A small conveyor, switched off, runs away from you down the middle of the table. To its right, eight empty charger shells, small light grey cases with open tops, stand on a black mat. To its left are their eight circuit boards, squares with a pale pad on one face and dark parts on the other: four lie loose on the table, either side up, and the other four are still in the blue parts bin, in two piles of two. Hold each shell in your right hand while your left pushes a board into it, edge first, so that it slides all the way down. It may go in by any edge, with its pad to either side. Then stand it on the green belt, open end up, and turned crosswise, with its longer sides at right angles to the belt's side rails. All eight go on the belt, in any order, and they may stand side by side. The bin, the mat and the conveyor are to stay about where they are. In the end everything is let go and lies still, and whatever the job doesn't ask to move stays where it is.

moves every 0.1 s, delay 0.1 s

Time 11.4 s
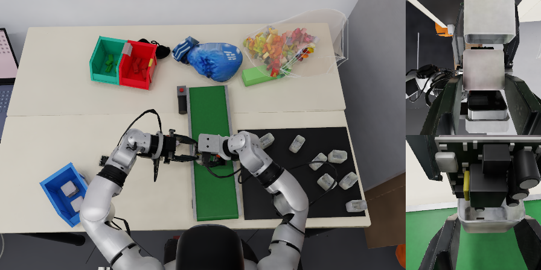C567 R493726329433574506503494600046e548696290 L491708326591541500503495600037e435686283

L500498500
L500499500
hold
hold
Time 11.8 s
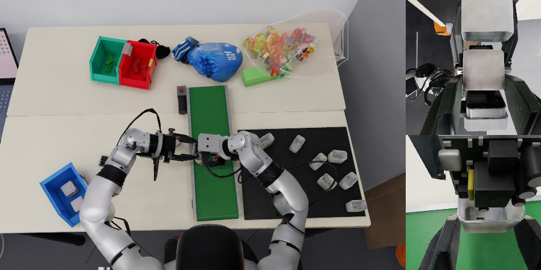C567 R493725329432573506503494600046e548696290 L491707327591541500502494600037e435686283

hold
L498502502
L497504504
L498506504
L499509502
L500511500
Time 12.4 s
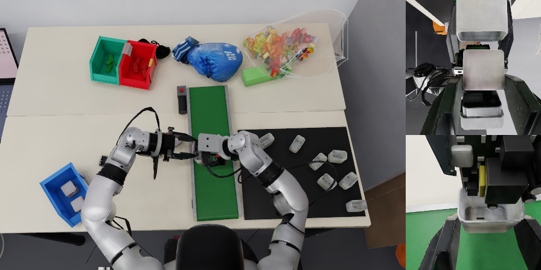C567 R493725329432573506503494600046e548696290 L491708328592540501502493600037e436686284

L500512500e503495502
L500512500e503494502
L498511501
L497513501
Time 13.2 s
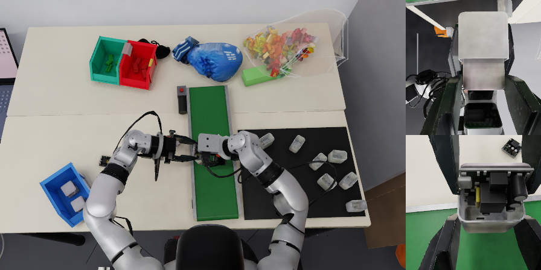C567 R492725329432573506503494600046e548696290 L491714328592540500503494600037e437686285

L500506501
L499505501
L500503501
L500503500
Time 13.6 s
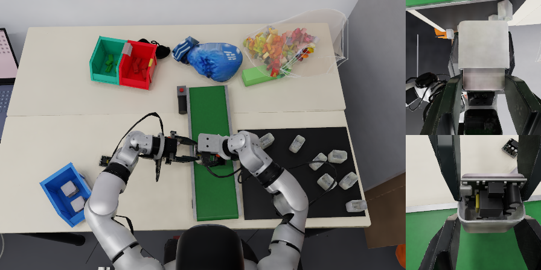C567 R492725329432573506503494600046e548696290 L491715328592540500503494600037e438686285

L500503500
hold
hold
hold
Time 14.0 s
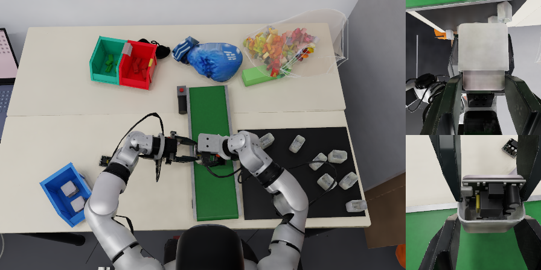C567 R492725329432573506503494600046e548696290 L491715328591541500503494600037e438686285

hold
L500500500500500500515
L500500500500500500515
L500500500500500500511
hold
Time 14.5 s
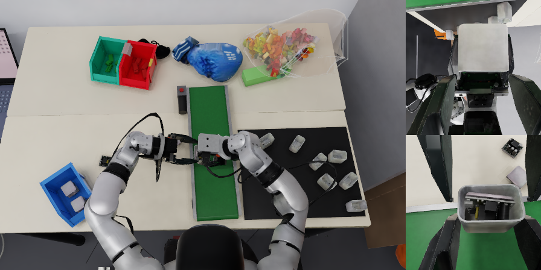C567 R492725329432573506503494600046e548696290 L491715328591541500502494600051e438686285

hold
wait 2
L490496501492495500500
L481493503484489501500
R503500507499509502490 L474493506473477501500
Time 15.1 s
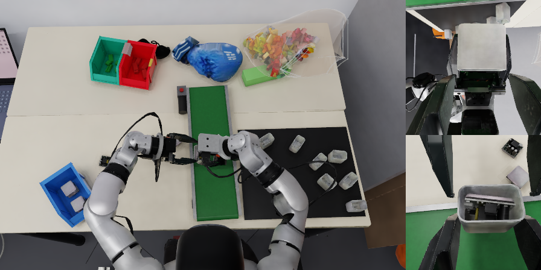C567 R492725329432573506503494600046e548696290 L488714329591541503496501600051e436684284

R506499514499517503490 L474497509467468501500
R510499524499529505490 L477504511463462499500
R512498530499536506490 L481509512463460497500
R514498535499542507490 L485511513464458494500
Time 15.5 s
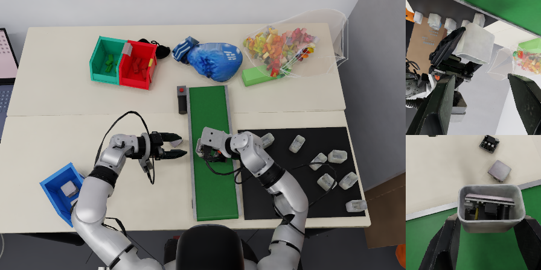C567 R495725335433571523526494596046e547698289 L480713333587545522461533586051e433680281

R516498537500544507490 L487511514466457493500
R519498538501545506490 L490510514468456489500
R522498538502546506490 L490512513469456487500
R525500539502547505490 L491512512471455485500
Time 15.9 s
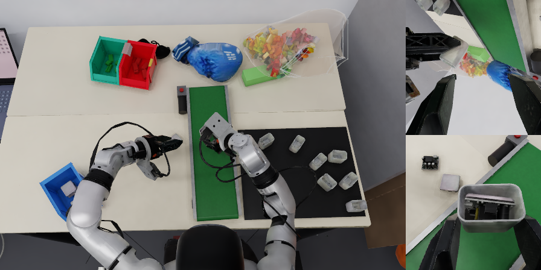C567 R498724348448565555571497570046e541703289 L475718339571552547431563535051e431679278

R527501539503547504490 L492509513474454483500
R527506536503544502490 L492509512476453481500
R524507533504539501490 L491510511477453480500
R519516523504527499490 L489511510479452479500
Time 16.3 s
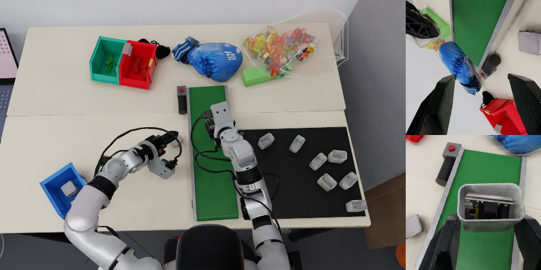C567 R505726362483561577598502519046e528705289 L471723343548559565446578469051e429682277

R513523515503517498490 L488512509481451478500
R507523508503508497490 L488513507483451477500
R503520504503503497490 L486512506485451477500
R501515502503500498490 L485511506488450477500
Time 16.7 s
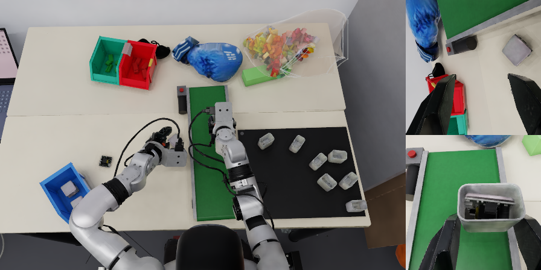C567 R508735365496561579600502503046e524705289 L468727346523565573498575434051e432687280

R499512502503499497490 L484510505490449477500e519528515
R497509501502498497490 L483509504492449477500e522534514
R498508501502498497490 L479506505495448477500
R498505501502498497490 L479503506498448477500
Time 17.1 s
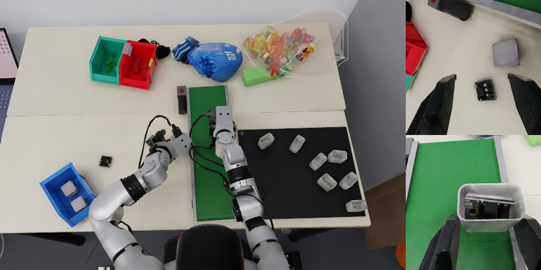C567 R509739365496561579600503502046e524706288 L466733347502571571550560438051e439696285

R498504501502498497490 L479505504498447477500
R498503501502499497490 L477506502500447478500
R497502501503499498490 L476508501501447479500
R497500501502498497490 L475509500503447480500
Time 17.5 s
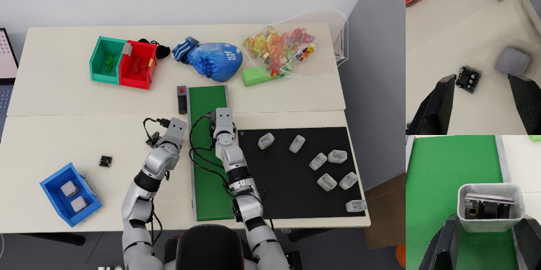C567 R509742365497561579600503502046e524706288 L463736348480576562593534488051e455708287

R498497502502498497490 L475509500504446481500
R499497501502498497490 L477509500506448483500e520504499
R499495502503498497490 L480507501507450485500e514500500
R499494503503498497490 L485503502509456487500
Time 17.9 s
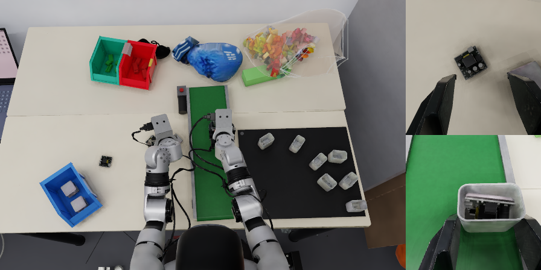C567 R508742365496560580600502503046e524706288 L456741348463581546587512548051e465711287

R499496502 L490502502509461489500
R500497501 L491498502507475496500
L494494503505488501500
L496492503503497503500
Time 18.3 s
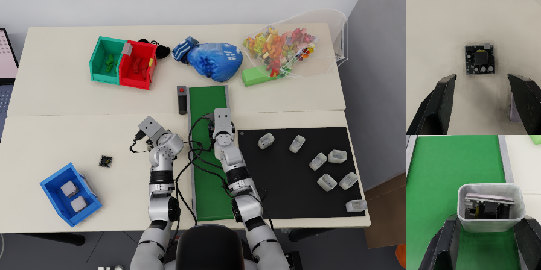C567 R508741365496559581600500504046e524706288 L455744347460584537567499575051e468711287

L498491504503500504500
R501502499 L498491504503500504500
L498490504503500504500
L499491504502500503500
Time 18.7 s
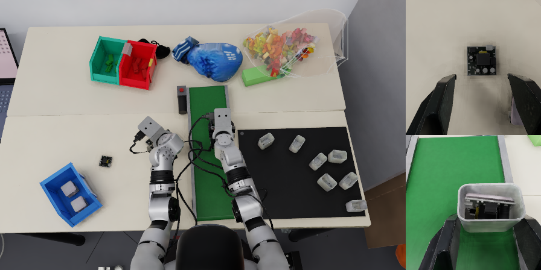C567 R508741365496559580600500504046e524706288 L454744347458583537566500575051e468710287

L499494503
L499498501
hold
hold
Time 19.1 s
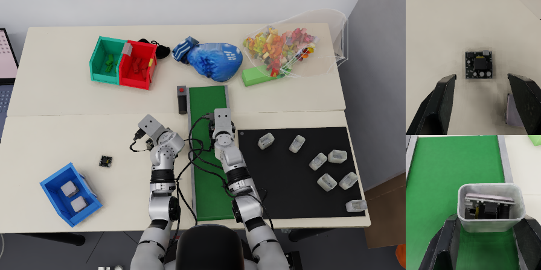C567 R508741365496559580600500504046e524707288 L455742348457582538566500575051e468710288

hold
R498503500 L498511500
R497505500 L497521502
R497507499500500501490 L497526503
R495506500 L497525502
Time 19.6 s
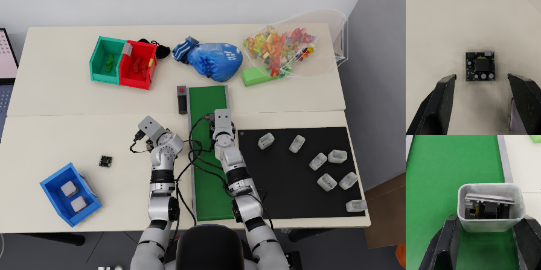C567 R508743365497560580600500504046e524706288 L454747349457582538566500575051e467710288

R495503500501499501522 L498518502
R497503499500499501522 L499512501
R497489496500499501516 L500506501500500500492
R498478492 L500501502501500500492
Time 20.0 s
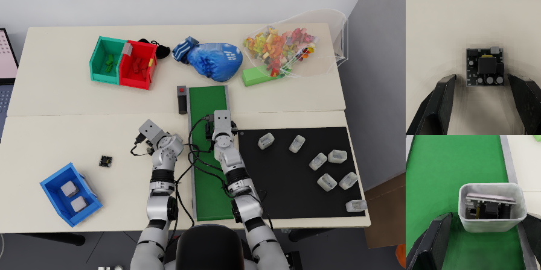C567 R508743365496559581600501505067e524708287 L453752349457582537566501575048e467710288

R507461481501500500500 L501500501501500500475
R514451472502499501500 L500499501501500500479
R534462461506499501500 L500499501500500500488
R549478454508499502500 L501500500500501500488
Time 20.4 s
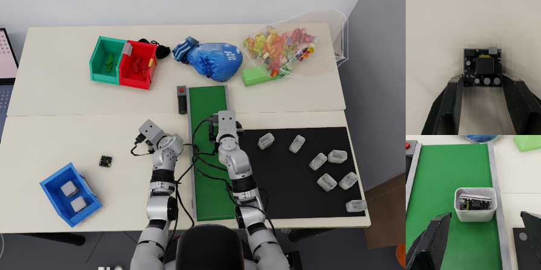C567 R513732358497558582600499504067e528715283 L453752349456582538566500575036e467710288

R557492451510499501500 L502495499500501500488
R553492453511497502500 L502490499
R554496454510497502500 L504484498
R555498455508497503500 L505480497
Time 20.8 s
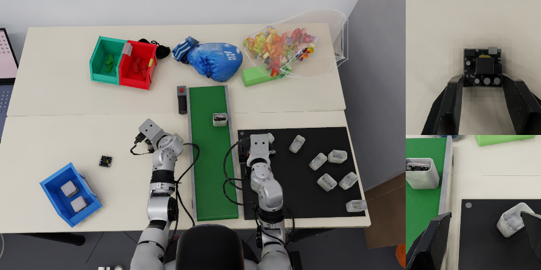C567 R538731339499549587600498503067e545726266 L453749349455581539566501575036e467711287

R556499456506498504500 L505480496
R558498457505499504500 L505481496
R561499457503500503500 L504485497
R564499457502501502500 L504488498
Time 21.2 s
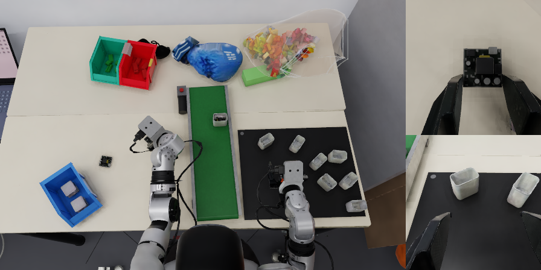C567 R559734322496547588600499505067e559726246 L454743348455581538566501575036e468711287

R567499456500501502500 L503492500
R570501455499502502500 L503496500
R572500454498503501500 L502499500
R574501453497503500500 L502499500
